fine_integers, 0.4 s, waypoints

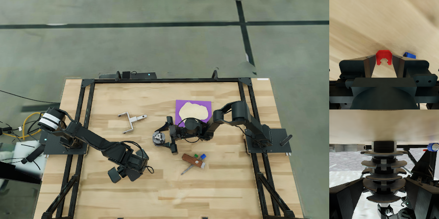R 14 45 62, -12 98 -17, -99 -12 1, 63. L -134 168 29, -14 -10 -98, 58 -82 0, 31. Camera -291 4 1042, 43 1 -91, -1 -100 -1
1398,4530,6233,-14288,12732,12085,6317,-13379,16778,2938,29348,9307,-2611,3138

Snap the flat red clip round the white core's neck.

1369,4528,6226,-14294,12731,12088,2222,-4401,12527,7107,24884,17504,-2144,0
